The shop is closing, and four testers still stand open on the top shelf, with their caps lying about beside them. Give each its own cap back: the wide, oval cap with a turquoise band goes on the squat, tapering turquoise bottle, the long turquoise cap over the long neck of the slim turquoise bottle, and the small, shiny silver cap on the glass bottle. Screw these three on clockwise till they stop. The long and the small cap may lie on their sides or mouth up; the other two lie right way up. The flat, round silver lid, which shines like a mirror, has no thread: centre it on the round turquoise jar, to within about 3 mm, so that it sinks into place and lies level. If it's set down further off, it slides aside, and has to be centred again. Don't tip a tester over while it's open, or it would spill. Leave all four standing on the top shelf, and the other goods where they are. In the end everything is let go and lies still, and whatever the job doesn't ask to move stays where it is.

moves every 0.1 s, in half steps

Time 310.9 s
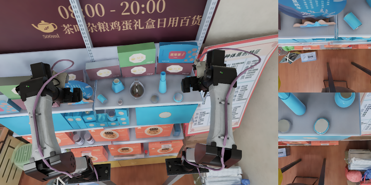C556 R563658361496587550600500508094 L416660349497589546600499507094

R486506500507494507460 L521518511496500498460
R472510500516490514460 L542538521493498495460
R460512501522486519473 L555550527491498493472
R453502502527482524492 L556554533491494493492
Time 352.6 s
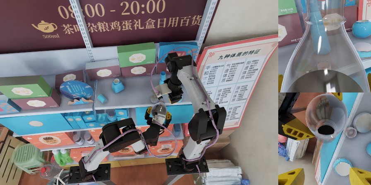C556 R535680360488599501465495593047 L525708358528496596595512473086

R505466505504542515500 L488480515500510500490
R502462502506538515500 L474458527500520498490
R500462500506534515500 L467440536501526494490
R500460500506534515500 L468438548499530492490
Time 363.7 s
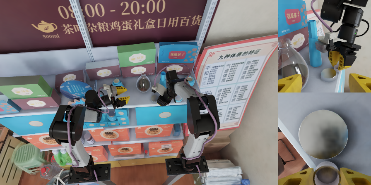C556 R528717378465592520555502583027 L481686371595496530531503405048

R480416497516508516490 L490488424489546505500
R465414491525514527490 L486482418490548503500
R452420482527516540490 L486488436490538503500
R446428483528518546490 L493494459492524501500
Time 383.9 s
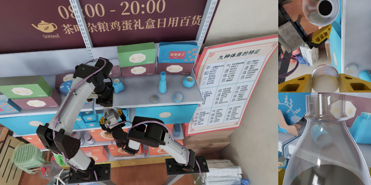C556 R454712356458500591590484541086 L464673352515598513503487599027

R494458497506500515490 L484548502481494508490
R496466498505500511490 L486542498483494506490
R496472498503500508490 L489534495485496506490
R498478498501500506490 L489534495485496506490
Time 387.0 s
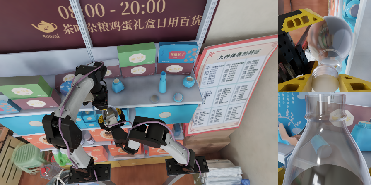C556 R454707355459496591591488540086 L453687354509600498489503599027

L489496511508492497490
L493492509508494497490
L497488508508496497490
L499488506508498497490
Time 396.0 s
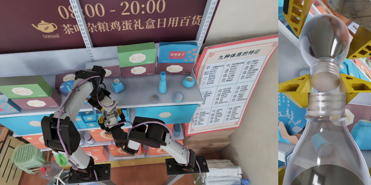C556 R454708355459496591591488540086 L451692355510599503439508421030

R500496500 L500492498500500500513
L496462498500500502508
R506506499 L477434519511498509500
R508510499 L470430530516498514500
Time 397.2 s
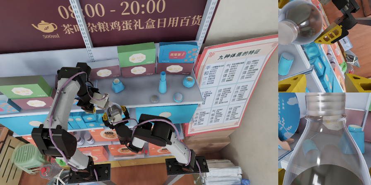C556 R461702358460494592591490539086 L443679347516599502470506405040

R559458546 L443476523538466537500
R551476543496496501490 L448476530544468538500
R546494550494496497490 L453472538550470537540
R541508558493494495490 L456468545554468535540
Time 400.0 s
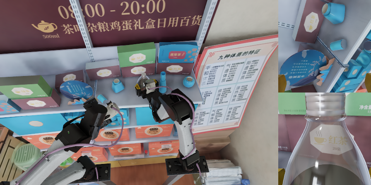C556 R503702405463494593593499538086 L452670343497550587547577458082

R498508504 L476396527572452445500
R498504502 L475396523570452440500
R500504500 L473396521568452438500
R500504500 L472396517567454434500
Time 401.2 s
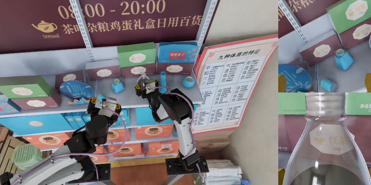C556 R503703405463493592593500538086 L460660345499513599591542495082

R500504500 L452426496538462442500
R500504500 L450426494536462436500
L453428492535462432500
L453436492532464440500
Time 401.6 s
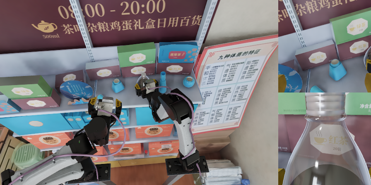C556 R503703405463493592593500538086 L462656345498504600598521501082

L448444495526466453500
L442450495521466464500
L442452495518466468500
L442454495518466472500
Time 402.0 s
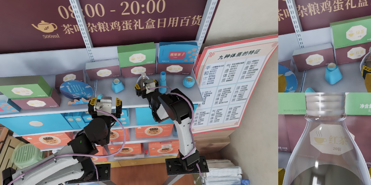C556 R503703405463493592593500538086 L462655345498502600599514502082

R500504500 L444454495517468474500
L448458495515470476500
L454466494513474479500
R500504500 L462472495510478483500
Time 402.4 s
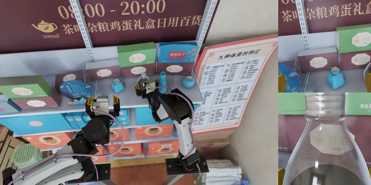C556 R503703405463493592593500538086 L459652345492499600599508509082

L470478496508482487500
L478484497505488491500
L486490498503492494500
L492494499
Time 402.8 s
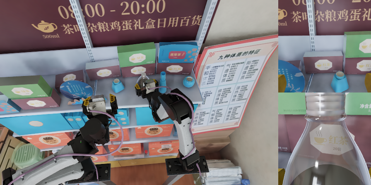C556 R503703405463493592593500538086 L456650344484496599599502516082

hold
hold
R500504500
hold
R500502500498500500514 L510520519500498500500
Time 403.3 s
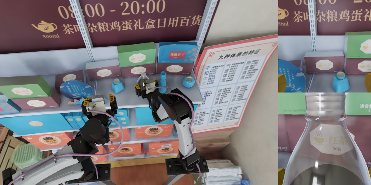C556 R503703405463493592593500538086 L455650344482496598598502518082

R500502500498500500509 L515544538500494500500
R500502500498500500509 L518558549500492500500
R511514477491500495500 L529576554498494504500
R520522454485500492500 L529570554502496498500
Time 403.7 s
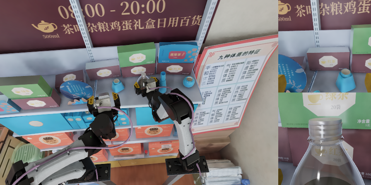C556 R503698405463486592593501538094 L456658351476497597597505524082

R526520441483500492500 L526560550505496493500
R526506437487500492500 L522556549507496491500
R524500435489500491500 L522552549509496489500
R524502437489500491500 L520554549509496491500
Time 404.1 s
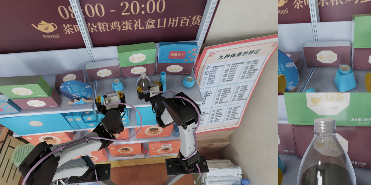C556 R507696396462489592593500538094 L460669360471498596595507529082

R526506455486502480500 L520558549507496491500
R528510471482506469500 L518556549509494491500
R528526483477508461500 L518552547509494491500
R532550490468508452482 L522548549509494491500
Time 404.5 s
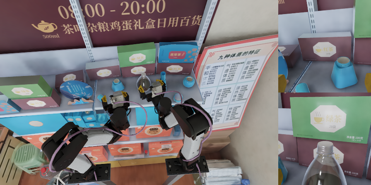C556 R510686389462485591593496537094 L463682368466499594594509534082

R533574496461510445482 L522540551511492489500
R534588498457510444490 L520538551511492491500
R535590496457508444500 L518548551509490493500
R535586494457506444500 L516552550507490495500
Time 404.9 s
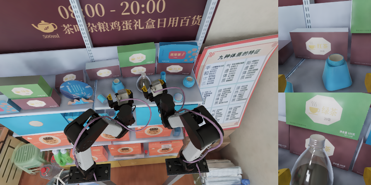C556 R514686389465500594592480534076 L467691378462497592592505538082

R535578494458506446500 L514552548505490495500
R535574492460504447500 L514556548504490497500
R535576490460502447500 L514560548502488498500
R536580486458502446500 L514564546502488498500
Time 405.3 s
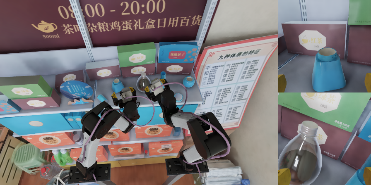C556 R518687390468513594588466534076 L470700387457496590590502543082

R540578483457500444500 L507546527500492500500
R545574480455498440500 L499526508
R551574478454498438500 L496510498
R552576472450494435500 L496508498
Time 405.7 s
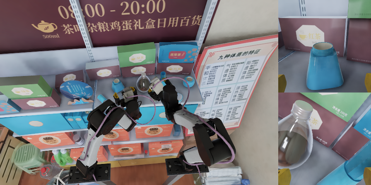C556 R523689390473528592579451538076 L471703390454496589589501546082

R552580468446492435500 L498510498
R553582462444490434500 L498512498
R554580458444486436500 L498512498
R556578453441484438500 L498512498
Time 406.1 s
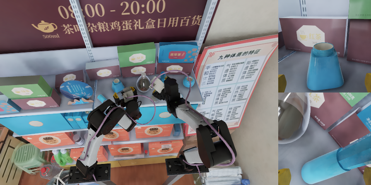C556 R528691391481547586563438547076 L471703390454496589589501546082

R559576451441482442500 L500510498
R557576449439480444500 L500508498
R555580445436476446500 L498506498
R554584440432474449500 L500504500
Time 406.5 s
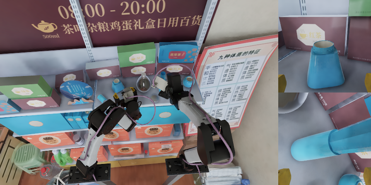C556 R536692391489562578545433560076 L470704390454496589589502546082

R552584436429470453500
R551578434429468455500
R551576430429466459500
R550572426426464462500
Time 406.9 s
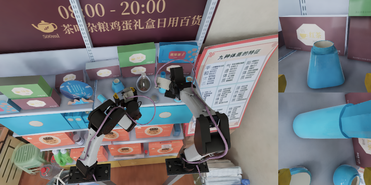C556 R543696391495577564524439576076 L470704390454496589589502546082

R550570422426464466500
R549566419423462470500
R547564417423460474500
R545560417420458478500
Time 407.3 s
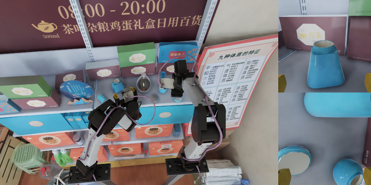C556 R550699391499589546505454589076 L470704390454496589589502546082

R542554425422458482500
R537550428423460488500
R528544425430468493500
R520540422436472496500
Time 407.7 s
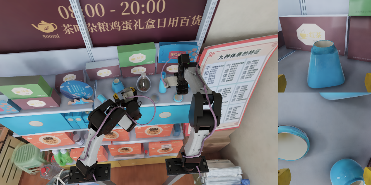C556 R556702394502595530489470595076 L470704390454496589589502546082

R512534421442476499500
R511528427445480501500
R511528431447482501500
R513528429447484501500
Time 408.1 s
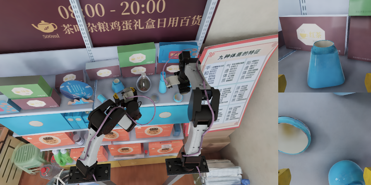C556 R558703396502597522480479596076 L470704390454496589589502546082

R511528429447484503500
R507528426449486504500
R504526422453490504500
R500524417455492504500
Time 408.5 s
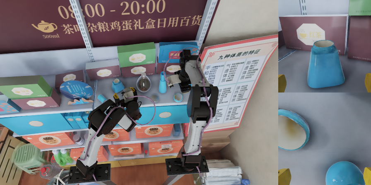C556 R559704397502599517476484596076 L470704390454496589589502546082

R500520417457494505500
R500520421459496505500
R500522423461498503500
R499520425463498503500
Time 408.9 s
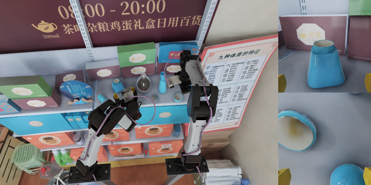C556 R560705395501599513475487596076 L470704390454496589589502546082

R498514433467498502500
R498510439471498502500
R498508449476500501500
R499506458482500500500
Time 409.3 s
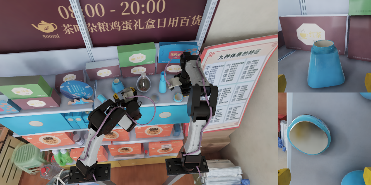C556 R559706391500600506474494596076 L470704390454496589589502546082

R500504468486500500500
R501502478490500501500
R500500486494500499500
R501500494
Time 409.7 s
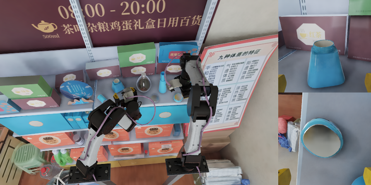C556 R559706387499600499474501597076 L470704390454496589589502546082

hold
hold
hold
R492522499500500500510 L487512523
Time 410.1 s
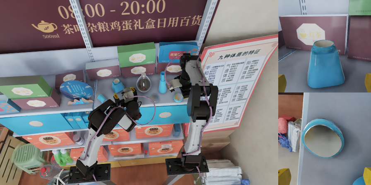C556 R559707387499600499474501597078 L470705390454496589589503546082

R484540498500500500510 L477524541
R480546499502500500505 L473526551
R483538510508502499500 L483514552
R482528516510502499500 L496500546507508495500
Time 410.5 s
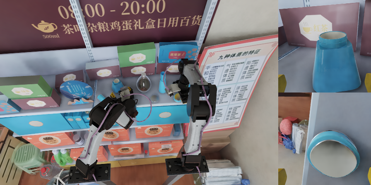C556 R559714384499600494474505596085 L464710395451498587587506549082

R486522518512502500500 L503496543507508495500
R490514519512502500500 L504496535504508497500
R492510517510502499500 L504494531504508497500
R492506515510502499500 L505494527504506497500
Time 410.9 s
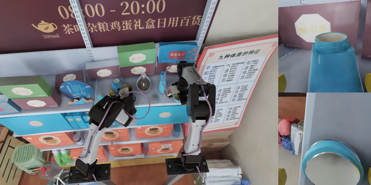C556 R558718384499600495474504596085 L462711400452498588587506548082

R492504513508502499500 L505492527504506497500
R493506511508502499500 L505494527504506497500
R493504511508502499500 L505494525504506497500
R493506511508500499500 L505492523504504497500
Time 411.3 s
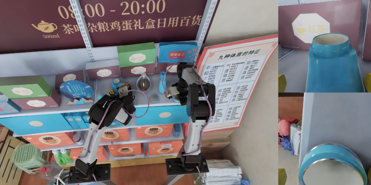C556 R558720383499600496474504597085 L461712403452498588588505548082

R493500511508500499500 L508492519505504495500
R492498513508500499500 L508492513504504497500
R492498513508500499500 L509492511504504497500
R492498513508500499500 L509490509504504497500
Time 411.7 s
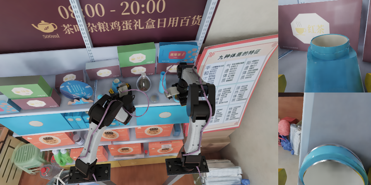C556 R558721383499600496474504597085 L461712403452498588588505548082

R493498511508500499500 L509490509504504497500
R493498511508500499500 L509490509504504497500
R493496511506500499500 L509492509504504497500
R495496509 L505494505
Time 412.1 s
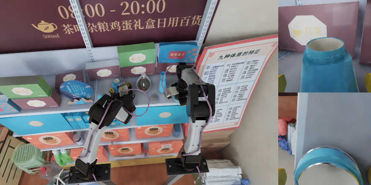C556 R557721384500600498474502596085 L462711404453497588588504547082

R498496504 L504498502
R502496500
R504496499
R502496498
R502496498
R502496498
R502496498
R502496498
R502496498
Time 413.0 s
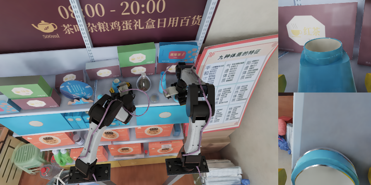C556 R557721385500600499474501597085 L462711405454497589589503546082

R502496500
R502496500
R502496502
R500496502
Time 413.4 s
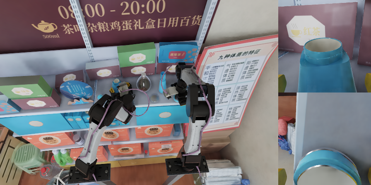C556 R557721384500600498474501597085 L462711405454497589589503546082

R499496504
R499496504 L500498500500500500460
R499496504 L498498500500500500460
L498498500500500500460
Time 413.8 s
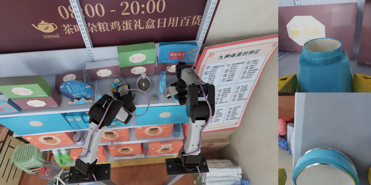C556 R557720385500600499474501597085 L462711405454497589589503546058

L500498500500500500460
R500500500500500500460 L498468500504500501460
R500500500500500500460 L500438500506500503460
R500500500500500500460 L500416500508500503490
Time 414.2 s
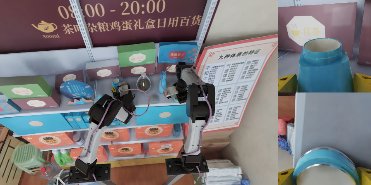C556 R557720385500600499474501597060 L462711405454497589589503546058

R500498500500500500460 L510394483509504505490
R500498500500500500460 L518382466512508503490
R500498500500500500460 L523394459510510503490
R500478500 L539428445505514505490
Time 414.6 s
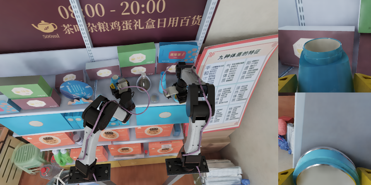C556 R557720385500600499474501597060 L463698401456493590590503544058

R498458500 L553458432501518504490
R498444498 L554476422499520506490
R486440484500494502490 L553474420502520502490
R472440468498490504490 L547464419506518499490
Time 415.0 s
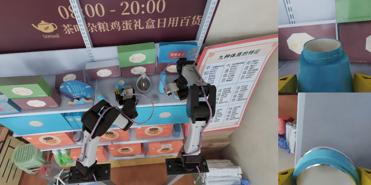C556 R557713386500600501474499597060 L471700392466496594593511534058

R461442461498484504490 L542460423509516495490
R447446457499480506490 L544460421509516495490
R439448454499476508490 L543464419507516495490
R440454452499474508490 L540466420506516497490
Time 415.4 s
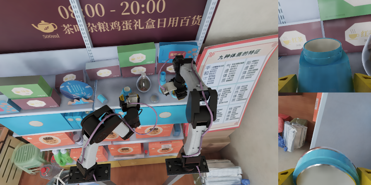C556 R549702380499600503465497594060 L481700378478497598597513522058

R438458448497472508490 L540468420506516497490
R438460448495472509490 L538470420506514497490
R438462448495472509490 L536470422504514497490
R438460448495472509490 L536470420504514497490
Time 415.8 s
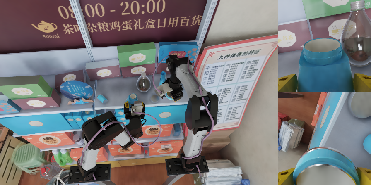C556 R541696374496600503455496589060 L488701368488498599598516512058

R438456450497472510490 L536470420505514495490
R438454452499474510490 L536476422504512497490
R438452452499474508490 L534480422504512499490
R438452450497474508490 L534480422504512499490
